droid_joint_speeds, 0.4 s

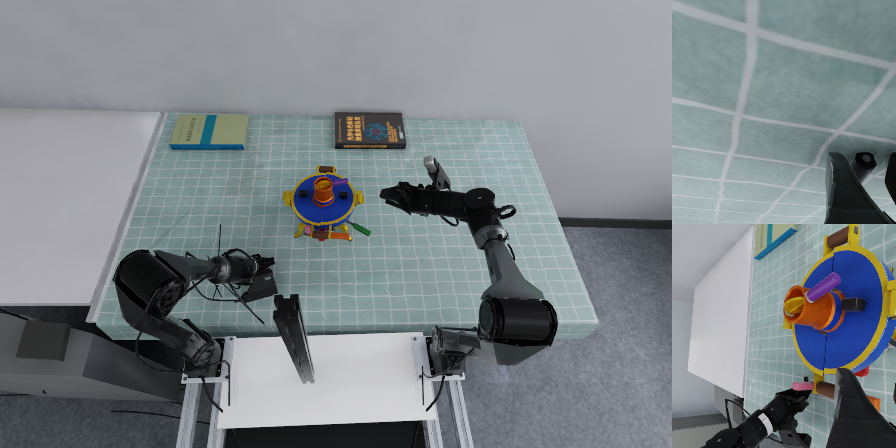R joints -4 75 -52 69 57 -24, 312 -150 270, 46 75 -48, 6 -56 -82, 25. L joints -39 88 -24 69 25 64, 245 223 18, 48 13 -87, -27 96 0, 26. Camera -194 -8 968, 52 -2 -85, -1 -100 2

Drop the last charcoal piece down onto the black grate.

[0.00, 0.00, 0.00, 0.00, 0.00, 0.00, 0.74, 0.02, -0.01, 0.01, 0.01, -0.03, 0.03, 1.00]
